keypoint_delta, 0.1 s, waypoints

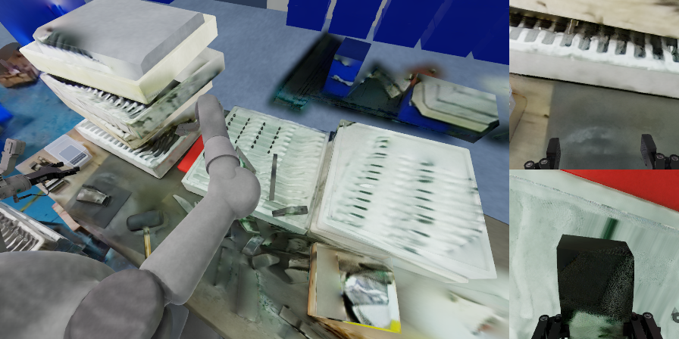R -165 743 565, -7 99 11, 5 -11 99, 38. L -723 688 441, 24 57 79, 96 -2 -28, 71. Camera 888, 1 85 53, 100 -1 0

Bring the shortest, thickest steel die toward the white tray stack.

R500462505502495545498502468
